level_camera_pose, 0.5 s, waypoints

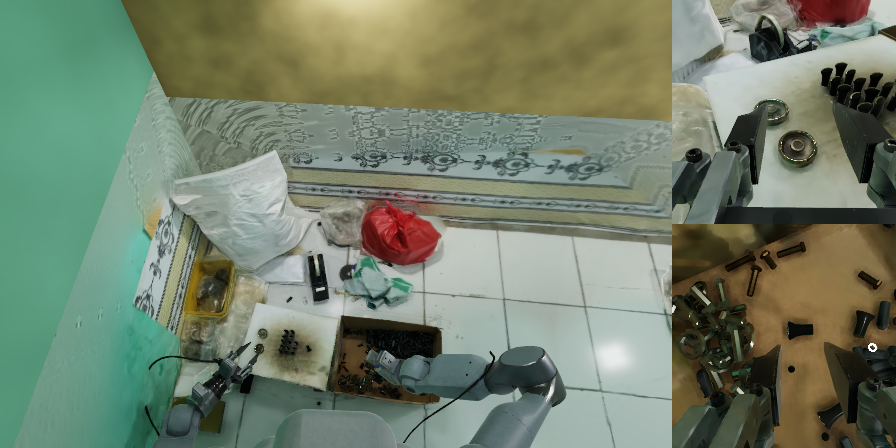R 103 1520 292, -40 88 24, 51 0 86, 30. L -272 1391 326, 56 32 77, 81 0 -59, 43. Camera 1568, 0 87 49, 100 0 0
R526880323460588524551500586030 L432848332556532577581500441043

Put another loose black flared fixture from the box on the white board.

R522888325460588524551500586027 L432848332556532577581500441045
